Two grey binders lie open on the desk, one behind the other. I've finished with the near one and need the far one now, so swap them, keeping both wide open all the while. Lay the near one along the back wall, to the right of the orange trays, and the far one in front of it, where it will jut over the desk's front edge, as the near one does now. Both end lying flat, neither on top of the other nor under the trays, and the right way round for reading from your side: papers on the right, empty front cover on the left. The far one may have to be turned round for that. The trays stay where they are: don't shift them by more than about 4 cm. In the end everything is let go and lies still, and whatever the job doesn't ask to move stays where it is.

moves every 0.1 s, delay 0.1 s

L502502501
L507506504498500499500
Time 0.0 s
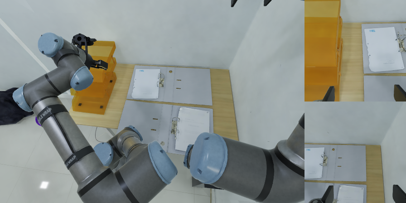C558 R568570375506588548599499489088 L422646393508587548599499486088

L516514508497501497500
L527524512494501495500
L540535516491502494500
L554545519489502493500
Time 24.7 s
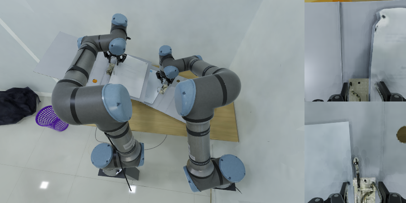C558 R509738431500600500586500448051 L426683437463593506592538486051

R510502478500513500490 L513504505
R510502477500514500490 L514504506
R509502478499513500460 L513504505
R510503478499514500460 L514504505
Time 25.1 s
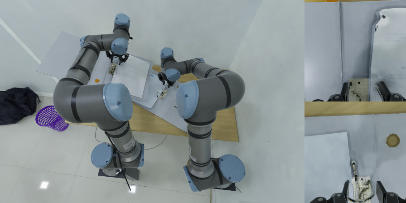C558 R511738426500600500579500439041 L429684439463593506592538486051

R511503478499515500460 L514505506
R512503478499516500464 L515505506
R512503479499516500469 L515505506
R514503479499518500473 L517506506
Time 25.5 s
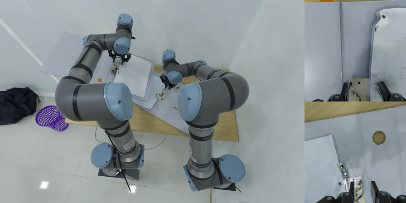C558 R514738421500600500571500430011 L433685440463593506592538486051

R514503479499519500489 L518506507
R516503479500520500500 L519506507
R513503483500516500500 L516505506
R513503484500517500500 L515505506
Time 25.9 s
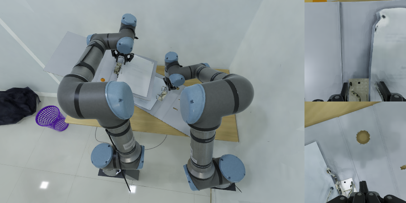C558 R518738417500600500559500420000 L437686441463593506592538486051

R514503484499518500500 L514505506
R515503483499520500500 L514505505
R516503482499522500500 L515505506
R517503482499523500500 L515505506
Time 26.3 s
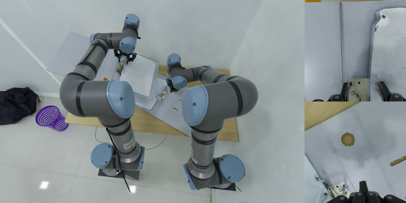C558 R521738414500600500547500412000 L441687443463593506592538486051

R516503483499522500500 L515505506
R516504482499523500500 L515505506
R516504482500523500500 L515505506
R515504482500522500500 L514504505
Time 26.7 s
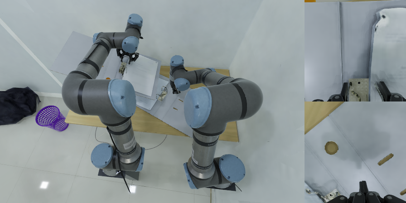C558 R525738410500600500529500404000 L444688444463593506592538486051

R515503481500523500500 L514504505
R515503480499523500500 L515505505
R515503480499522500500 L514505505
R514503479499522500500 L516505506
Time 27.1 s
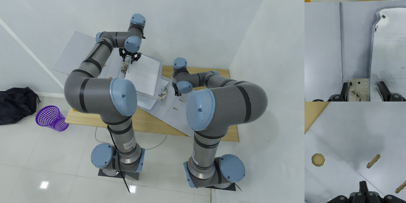C558 R529739406500600500510500401000 L448689445463593506592538486051

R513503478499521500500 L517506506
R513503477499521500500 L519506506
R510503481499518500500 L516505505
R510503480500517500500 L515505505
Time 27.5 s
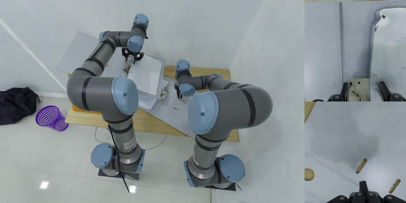C558 R532739401500600500493500400000 L452690446463593506592538486051

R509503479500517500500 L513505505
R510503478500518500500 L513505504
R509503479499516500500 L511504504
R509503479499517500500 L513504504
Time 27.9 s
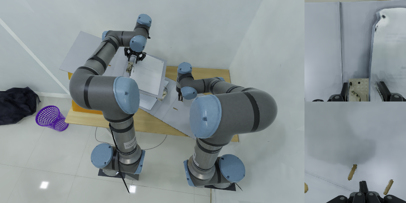C558 R534739397500600500479500402000 L455691447463593506592538486051

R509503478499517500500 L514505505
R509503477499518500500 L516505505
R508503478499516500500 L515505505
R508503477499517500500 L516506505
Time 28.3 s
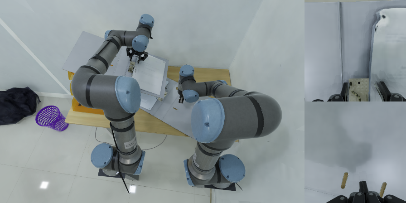C558 R536739392500600500465500406000 L458692448463593506592538486051

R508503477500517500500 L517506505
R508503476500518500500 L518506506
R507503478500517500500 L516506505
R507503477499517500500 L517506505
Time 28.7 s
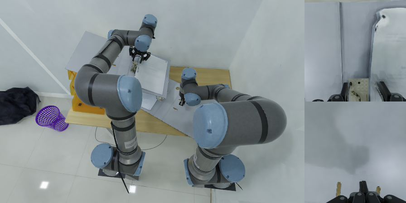C558 R538739387500600501452500412000 L462693449463593506592538486051

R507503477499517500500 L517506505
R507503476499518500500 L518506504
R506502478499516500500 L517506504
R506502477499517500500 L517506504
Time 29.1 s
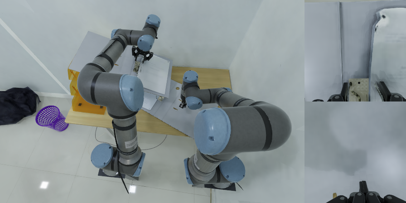C558 R540740382500600500440500420000 L466695450463593506592538486051

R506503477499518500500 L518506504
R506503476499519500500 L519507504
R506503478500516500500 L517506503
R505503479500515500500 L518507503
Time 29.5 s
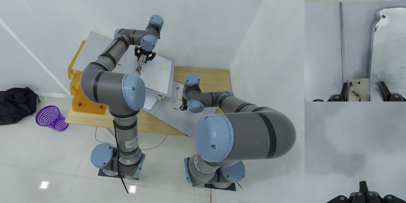C558 R541740377500600500429500430000 L471696451463593506592538486051

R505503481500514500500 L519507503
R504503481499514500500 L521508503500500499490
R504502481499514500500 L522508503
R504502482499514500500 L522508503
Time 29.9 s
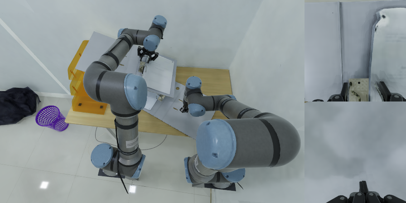C558 R542740373500600501421500439000 L475697452463593506592537486051

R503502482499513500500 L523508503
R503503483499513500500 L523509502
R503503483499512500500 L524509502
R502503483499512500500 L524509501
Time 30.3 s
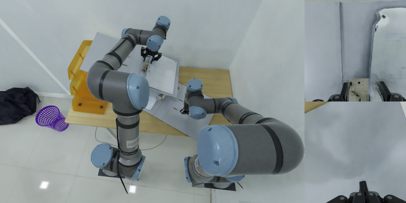C558 R543740369500600500415500448000 L480699453464593506592537486051

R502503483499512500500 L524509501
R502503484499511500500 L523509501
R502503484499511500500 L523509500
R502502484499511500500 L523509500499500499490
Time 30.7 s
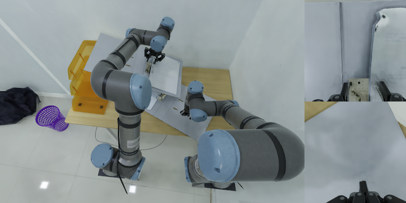C558 R544740366500600500410500456000 L486701453464593506592537486051

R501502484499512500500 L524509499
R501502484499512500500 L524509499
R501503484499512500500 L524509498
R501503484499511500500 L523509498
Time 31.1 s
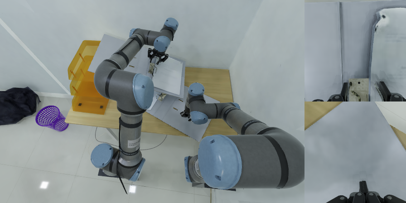C558 R544740363500600500406500465000 L492703453464593505592536486051

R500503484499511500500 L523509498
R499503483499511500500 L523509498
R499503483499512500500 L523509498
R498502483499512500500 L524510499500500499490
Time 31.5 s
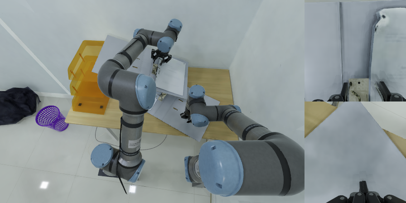C558 R544740359500600500403500474000 L497705452464593505592536486051

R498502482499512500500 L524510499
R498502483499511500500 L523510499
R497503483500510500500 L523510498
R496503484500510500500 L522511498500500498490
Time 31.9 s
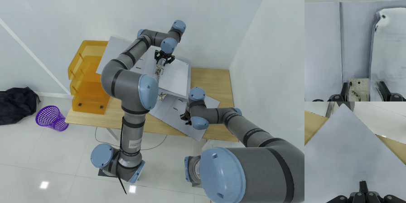C558 R544740356500600500401500483000 L503707452465594505593535486051

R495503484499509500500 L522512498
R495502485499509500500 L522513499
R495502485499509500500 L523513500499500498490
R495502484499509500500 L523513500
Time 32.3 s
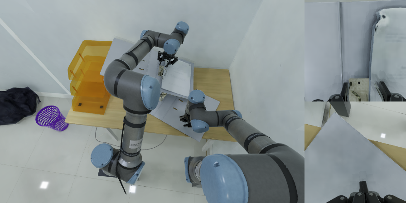C558 R542740353500600501400500491000 L508710451466594505593534486051

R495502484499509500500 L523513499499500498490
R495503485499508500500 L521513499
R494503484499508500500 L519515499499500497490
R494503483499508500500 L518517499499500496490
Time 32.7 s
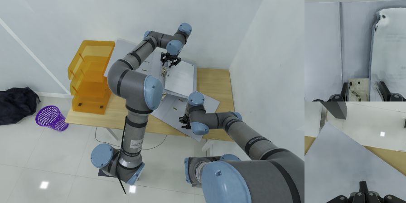C558 R541741350500600501400500498000 L513713451468595504594532486051

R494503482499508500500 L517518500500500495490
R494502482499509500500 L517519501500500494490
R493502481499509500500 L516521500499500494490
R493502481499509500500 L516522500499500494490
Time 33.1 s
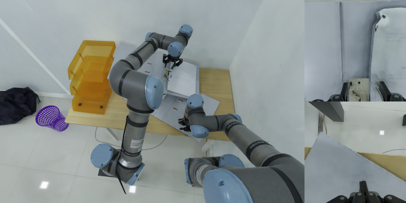C558 R540741346500600501400500506000 L517716451472596504595528486051

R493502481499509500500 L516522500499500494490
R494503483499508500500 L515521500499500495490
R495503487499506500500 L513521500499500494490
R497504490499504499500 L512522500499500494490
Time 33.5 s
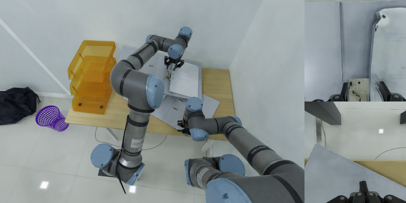C558 R538741343500600500401499513000 L521721451477597504596524486051

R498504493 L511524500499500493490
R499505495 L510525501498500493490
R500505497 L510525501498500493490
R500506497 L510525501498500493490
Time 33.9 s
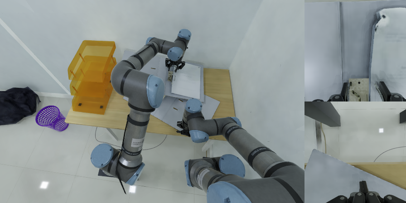C558 R538741342500600500401500515000 L523726452482598503597518486051

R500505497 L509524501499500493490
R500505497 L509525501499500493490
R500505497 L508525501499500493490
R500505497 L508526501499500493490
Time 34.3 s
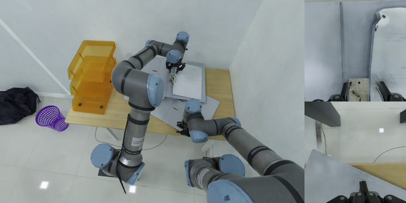C558 R538742342500600500401500515000 L526731452488599502598512485051

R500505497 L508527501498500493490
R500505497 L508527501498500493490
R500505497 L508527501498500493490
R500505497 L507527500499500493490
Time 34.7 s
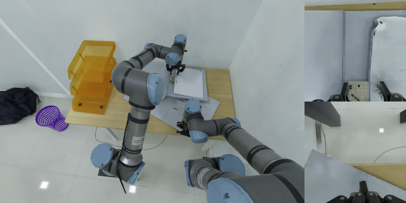C558 R538742342500600500401500515000 L528737453494600501599506485051

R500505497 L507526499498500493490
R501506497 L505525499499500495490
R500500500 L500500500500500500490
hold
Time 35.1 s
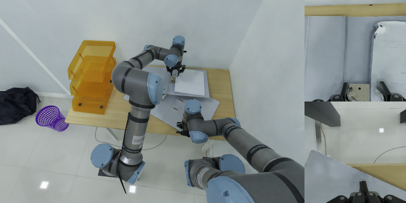C558 R538743342500600500401500515000 L529739453498600502599502485051

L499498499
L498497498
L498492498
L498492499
